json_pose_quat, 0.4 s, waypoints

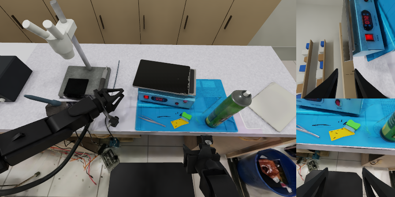R 310 -146 62, 72 7 -69, 6 -100 -4, 60. L 499 130 146, 64 -75 -17, -13 11 -99, 29. Base. Camera 218 24 587, 50 0 -86, 0 -100 0
{"right": {"position": [0.310, -0.146, 0.062], "rotation": [0.029, -0.920, -0.020, -0.390], "gripper": 0.060}, "left": {"position": [0.499, 0.130, 0.146], "rotation": [0.214, -0.273, 0.715, -0.607], "gripper": 0.029}, "base": [0.000, 0.000, 0.000]}

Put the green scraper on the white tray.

{"right": {"position": [0.399, -0.157, 0.062], "rotation": [-0.046, -0.909, 0.128, -0.394]}, "left": {"position": [0.409, 0.166, 0.131], "rotation": [0.311, -0.362, 0.664, -0.576]}, "base": [0.000, 0.000, 0.002]}
